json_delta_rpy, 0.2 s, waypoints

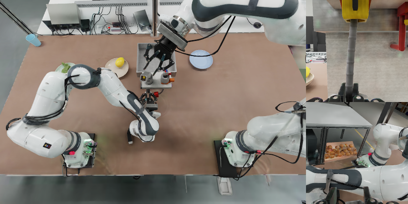R 277 37 453, -63 58 -51, 49 81 33, 40. L 346 58 110, 100 2 2, 2 -100 -1, 9. Camera -54 20 937, 35 1 -94, -1 -100 -1

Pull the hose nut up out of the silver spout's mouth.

{"right": {"position": {"x": 0.0, "y": 0.1, "z": 0.2}, "rotation": {"roll": 0.0, "pitch": 0.0, "yaw": -0.1}}, "left": {"position": {"x": -0.5, "y": -0.3, "z": 11.7}, "rotation": {"roll": -0.2, "pitch": -0.2, "yaw": -0.1}, "grip": 0.00}}
